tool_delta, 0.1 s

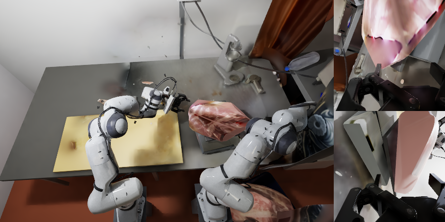R 584 1077 527, -92 35 20, -34 -94 6, 87. L 123 1092 688, 90 42 -10, -42 79 -46, 88. Camera 1253, -2 86 51, 100 3 0

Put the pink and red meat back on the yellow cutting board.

R500502495498500501501 L503502499500501500499
